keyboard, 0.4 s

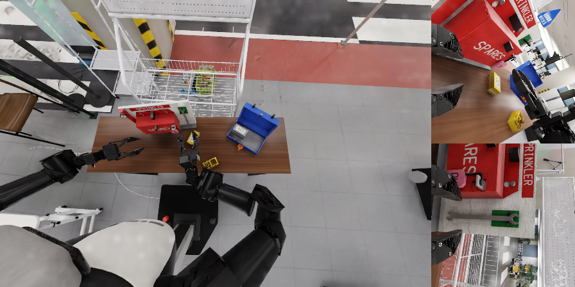R -149 677 242, -19 12 97, 98 -4 20, 49. L -398 705 185, 89 26 37, 24 41 -88, 43. Camera 854, 0 97 26, 100 0 0

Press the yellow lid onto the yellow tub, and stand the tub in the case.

R> d4 r7 s29 k11 q9 l8 z49
